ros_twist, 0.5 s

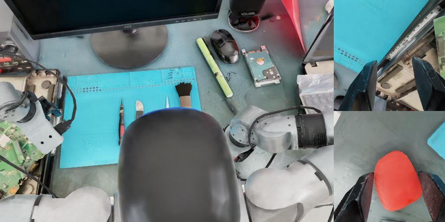R 153 -144 16, -3 5 -100, 77 64 1, 48. L 245 268 88, 21 -9 -97, -51 84 -19, 36. Camera -27 22 682, 42 -4 -91, -8 -100 0

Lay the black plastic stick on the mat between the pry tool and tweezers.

right_twist: {linear: {x: 0.000, y: 0.000, z: 0.000}, angular: {x: 0.00, y: 0.01, z: -0.01}}
right_gripper: {position: 0.062}
left_twist: {linear: {x: 0.000, y: 0.000, z: 0.000}, angular: {x: 0.00, y: 0.00, z: 0.00}}
left_gripper: {position: 0.037}
